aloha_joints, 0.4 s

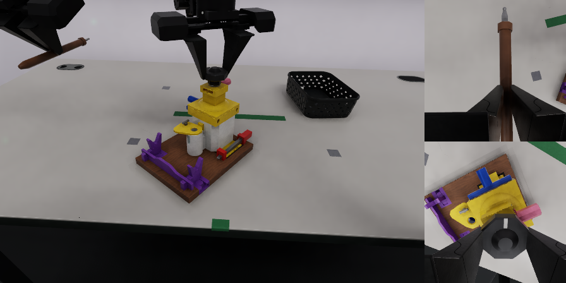R joints 48 129 116 -78 -1 24, 278 5 163, 1 0 -100, 44 -90 1, 42. L joints -8 67 51 -45 5 7, 280 277 193, 41 -11 -90, -26 -97 1, 11. Camera -110 -2 301, 80 2 -60, 4 -100 2
[-0.140, 1.166, 0.888, -0.788, 0.089, 0.114, 0.13, 0.841, 2.250, 2.023, -1.366, -0.012, 0.411, 0.52]

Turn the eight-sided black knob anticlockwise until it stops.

[-0.140, 1.166, 0.888, -0.788, 0.089, 0.114, 0.00, 0.848, 2.245, 2.015, -1.359, -0.001, 0.032, 0.37]
